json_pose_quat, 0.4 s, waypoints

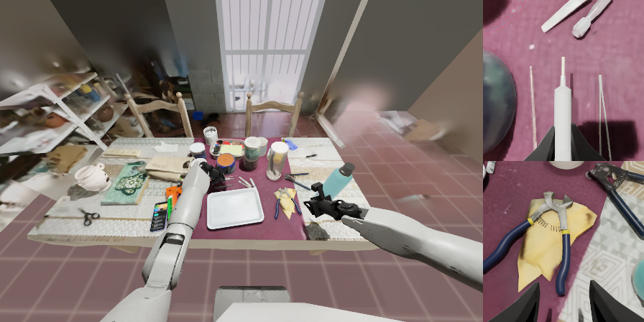R 489 -265 150, 61 26 -75, 40 -92 0, 39. L 697 182 44, 25 -46 -85, -97 -14 -21, 12. Base. Camera 159 61 827, 66 1 -75, 0 -100 -1
{"right": {"position": [0.489, -0.265, 0.150], "rotation": [0.072, -0.915, -0.191, -0.347], "gripper": 0.039}, "left": {"position": [0.697, 0.182, 0.044], "rotation": [0.088, 0.712, -0.648, 0.256], "gripper": 0.012}, "base": [0.000, 0.000, 0.000]}

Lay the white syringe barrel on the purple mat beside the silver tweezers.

{"right": {"rotation": [0.071, -0.916, -0.191, -0.347], "gripper": 0.040}, "left": {"position": [0.692, 0.180, 0.017], "rotation": [0.094, 0.712, -0.649, 0.252], "gripper": 0.000}}
